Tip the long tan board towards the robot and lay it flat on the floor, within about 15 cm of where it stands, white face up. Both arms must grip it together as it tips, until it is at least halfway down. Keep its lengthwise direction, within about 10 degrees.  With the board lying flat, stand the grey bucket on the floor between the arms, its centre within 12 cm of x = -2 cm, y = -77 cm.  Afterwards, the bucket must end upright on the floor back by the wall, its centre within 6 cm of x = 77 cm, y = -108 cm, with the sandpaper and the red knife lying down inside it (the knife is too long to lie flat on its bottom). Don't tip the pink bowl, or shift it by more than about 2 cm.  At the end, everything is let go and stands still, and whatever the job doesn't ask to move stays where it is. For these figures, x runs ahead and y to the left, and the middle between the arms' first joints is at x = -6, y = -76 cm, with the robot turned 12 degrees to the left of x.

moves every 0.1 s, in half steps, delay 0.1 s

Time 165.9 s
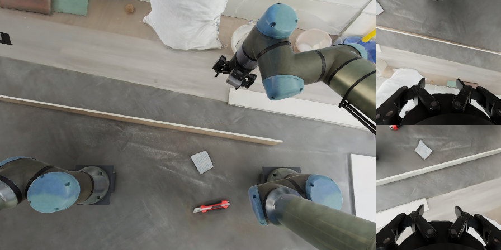C576 R536658331487599507413485547088 L383590325500588547400501498087

R394596411489516490500
R407590409492514491500
R420582410494514490500
R434574416494512490500
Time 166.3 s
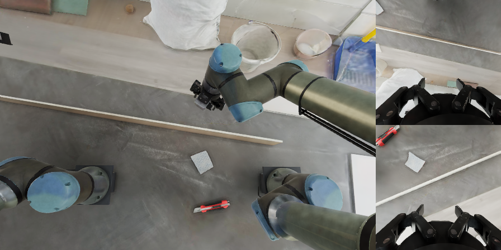C576 R516677313494600502418494557088 L383590325500588547400501498087

R446564420497512490500
R457554430498510492500
R467544443499508494500
R478534459498506497500
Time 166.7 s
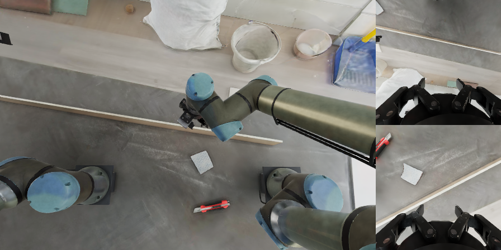C576 R508686302499600500421499562088 L383590325500588547400501498087

R488520475
R495510487
R498504497
hold
